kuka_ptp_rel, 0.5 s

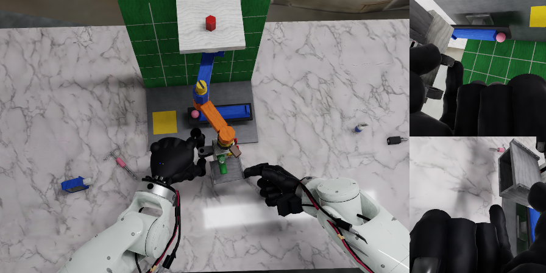R joints -84 -31 51 -107 72 37 -8, 372 -128 124, 35 93 6, -8 -3 100, 39, tips -22 -131 200, -10 -176 195, -30 -137 94, -13 -136 82, 2 -128 80. L joints 85 -62 -40 -109 50 33 5, 418 -23 161, 15 -75 -65, 99 16 4, 16, tips -27 154 183, -18 167 177, -29 139 86, -18 136 76, 1 130 70. Camera 165 -24 1124, 29 0 -96, -2 -100 0

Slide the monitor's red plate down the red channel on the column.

R: PTP_REL {A1 -3.15, A2 3.59, A3 -2.24, A4 2.65, A5 -15.58, A6 -17.93, A7 8.37}
R: GRIP(42.6)
L: GRIP(0.0)
